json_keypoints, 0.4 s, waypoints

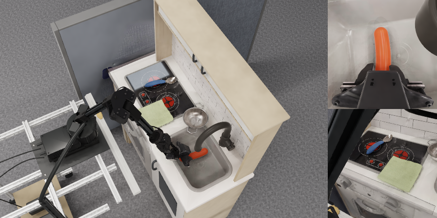R 315 -221 26, 50 -7 -86, -14 -99 0, 27. Camera -11 -675 1336, 22 45 -87, 90 -44 0
{"arm": {"points": [255.2, -213.0, 129.4, 318.5, -197.9, 25.8, 311.9, -244.7, 25.7]}}

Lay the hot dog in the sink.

{"arm": {"points": [255.4, -216.8, 125.0, 319.2, -194.7, 21.0, 310.2, -256.8, 21.2]}}
